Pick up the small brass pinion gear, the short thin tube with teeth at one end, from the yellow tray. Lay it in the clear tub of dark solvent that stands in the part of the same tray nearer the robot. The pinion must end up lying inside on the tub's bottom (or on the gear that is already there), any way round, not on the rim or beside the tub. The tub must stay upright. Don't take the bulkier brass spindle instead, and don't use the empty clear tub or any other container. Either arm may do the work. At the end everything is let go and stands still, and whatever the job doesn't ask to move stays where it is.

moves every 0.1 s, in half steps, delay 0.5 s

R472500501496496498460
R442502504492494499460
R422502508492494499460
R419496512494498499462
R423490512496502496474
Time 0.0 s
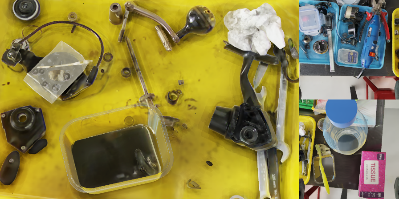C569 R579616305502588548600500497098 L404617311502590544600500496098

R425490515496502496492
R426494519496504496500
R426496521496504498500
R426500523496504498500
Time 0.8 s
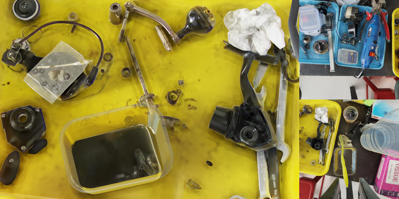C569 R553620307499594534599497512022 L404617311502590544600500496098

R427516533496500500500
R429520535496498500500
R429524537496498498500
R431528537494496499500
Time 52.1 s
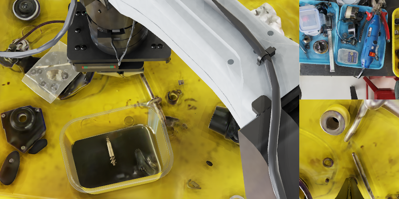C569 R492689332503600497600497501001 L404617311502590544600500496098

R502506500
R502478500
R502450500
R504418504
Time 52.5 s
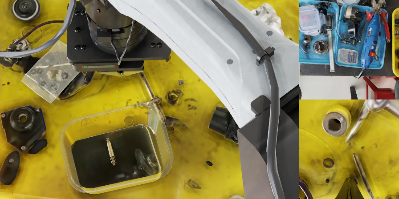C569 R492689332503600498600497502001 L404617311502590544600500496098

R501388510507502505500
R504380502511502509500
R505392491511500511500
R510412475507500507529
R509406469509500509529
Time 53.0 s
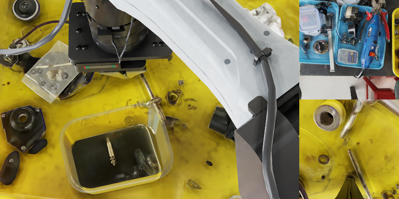C569 R493686331507600493600493503001 L404617311502590544600500496098

R502410478511500511514
R495420486513500513500
R491436493511500511500
R491442491509500509500
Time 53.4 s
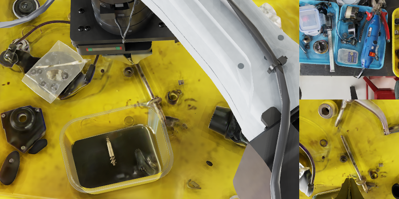C569 R495678330508599492600492502016 L404617311502590544600500496098

R491442493509500509500
R489442495511500511500
R491442495511500511500
R495448494507500509500
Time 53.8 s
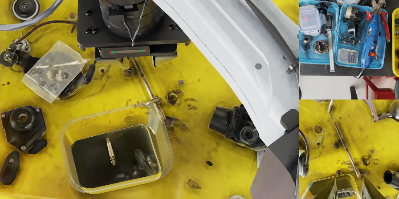C569 R497674328508599493600492502030 L404617311502590544600500496098

R496468496505500506500
R496492498
R494500501
R494500499
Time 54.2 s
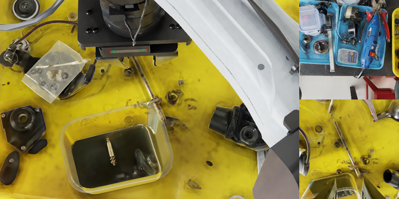C569 R497670328506600495600494502030 L404617311502590544600500496098

R494500501
hold
R498504498
R500506498
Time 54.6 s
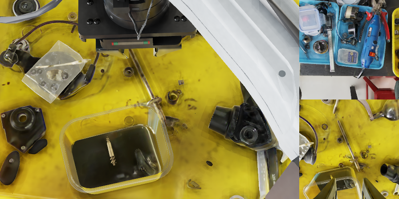C569 R497666328504600497600496502030 L404617311502590544600500496098

R500506498
R500506498
R498506498
R498506500
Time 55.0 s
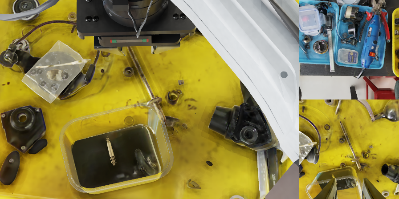C569 R496665329503600498600497502030 L404617311502590544600500496098

R498506500
R500508500
R500510500
R500510500
R500510500
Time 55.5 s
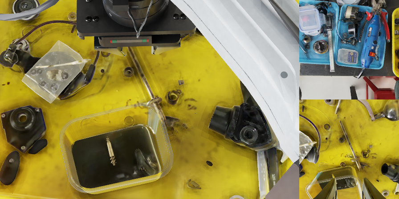C569 R496665328503600498600497502030 L404617311502590544600500496098

R500508498
R500504500
hold
hold
hold
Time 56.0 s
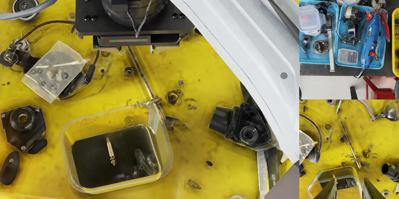C569 R496665328503600498600497502030 L404617311502590544600500496098

hold
hold
hold
hold
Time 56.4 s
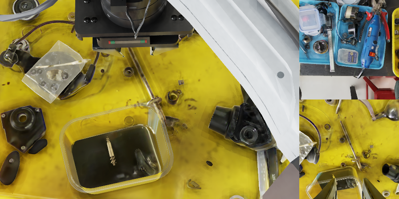C569 R496666328503600498600497502030 L404617311502590544600500496098

hold
hold
hold
hold
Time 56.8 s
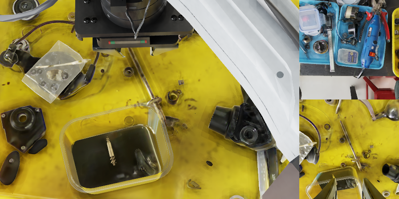C569 R496666328503600498600497502030 L404617311502590544600500496098

hold
hold
hold
hold
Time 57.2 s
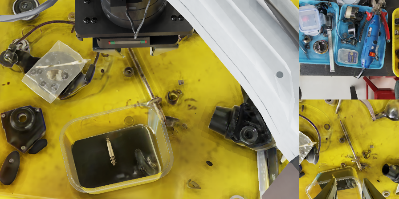C569 R496666328503600497600497502030 L404617311502590544600500496098

done
